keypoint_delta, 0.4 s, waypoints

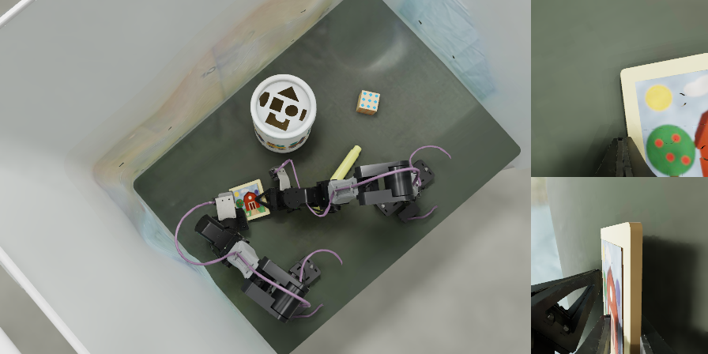R -15 1441 82, -84 54 0, 53 83 15, 14. L -106 1465 59, -1 79 62, 98 -13 17, 0. Camera 1480, 0 99 10, 100 0 0

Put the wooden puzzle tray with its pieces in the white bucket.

R502503503497494495484479491 L503505499503505491503506491
